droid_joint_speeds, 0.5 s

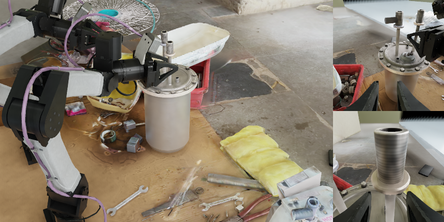R joints 45 76 47 19 45 6, 359 0 298, 99 -1 -12, -1 -100 1, 39. L joints 40 44 46 -35 71 32, 241 182 321, 81 -56 -18, -57 -82 0, 20. Camera -86 -905 859, 35 74 -58, 90 -44 0

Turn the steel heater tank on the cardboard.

[0.01, 0.01, 0.01, 0.01, 0.02, 0.01, 1.00, 0.00, 0.00, 0.00, 0.00, 0.00, 0.00, 0.78]
